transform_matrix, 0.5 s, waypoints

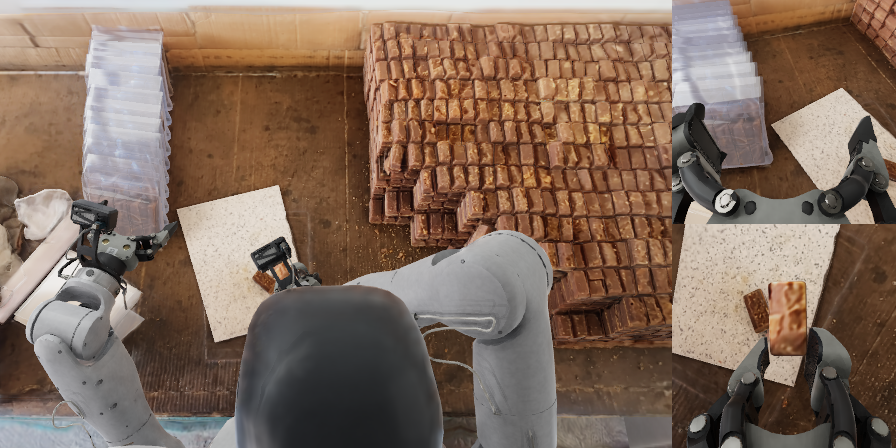R 368 79 104, 57 34 -75, 51 -86 0, 33. L 460 341 227, 93 -26 -26, -27 -96 0, 121. Camera 66 -7 1112, 39 -1 -92, -1 -100 1
right matrix: 0.640 0.514 0.571 0.368 0.388 -0.858 0.338 0.079 0.663 0.005 -0.748 0.104; gripper: 0.033
left matrix: 0.250 -0.269 0.930 0.460 -0.069 -0.963 -0.260 0.341 0.966 0.001 -0.259 0.227; gripper: 0.121

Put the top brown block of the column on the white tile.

right matrix: 0.515 0.721 0.463 0.349 0.537 -0.693 0.481 0.165 0.668 0.001 -0.744 0.079; gripper: 0.018
